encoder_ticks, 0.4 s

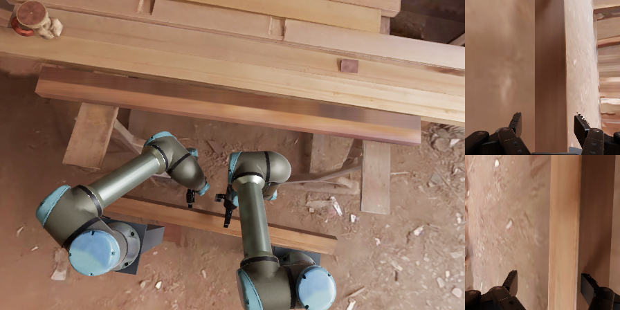R joints 102 28 72 -142 -80 100, 128 -83 107, -76 2 -65, 65 -1 -76, 74. L joints 54 37 50 -129 -128 -110, 192 125 74, -85 -15 -51, -52 3 85, 64. Camera 144 22 1863, 20 -4 -98, 16 -98 8
3213,2363,2872,434,1140,3183,74,2668,2473,2616,585,595,795,64

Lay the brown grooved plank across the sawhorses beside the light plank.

3214,2365,2873,439,1141,3183,73,2668,2492,2572,657,594,812,64
